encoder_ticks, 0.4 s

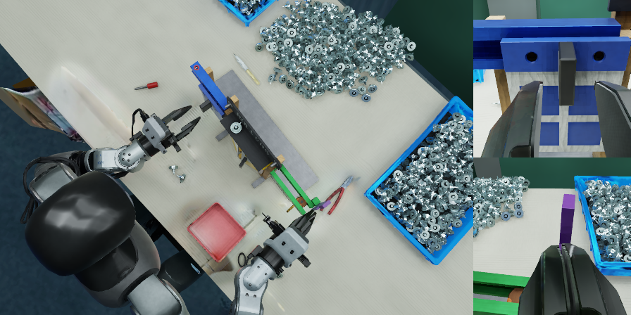R joints 1 -69 -28 -43 90 29 -33, 313 -227 250, 98 2 -21, 2 -100 0, 0. L joints -3 35 -22 -48 -26 20 34, 292 107 171, 99 -13 0, -13 -99 -3, 27. Camera 201 -133 1013, 11 12 -99, 72 -69 0
2057,1257,1733,1553,3074,2379,1670,0,2009,2450,1803,1506,1757,2276,2431,27

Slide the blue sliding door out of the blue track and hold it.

2057,1257,1733,1553,3074,2379,1670,0,1991,2444,1807,1519,1746,2282,2428,28
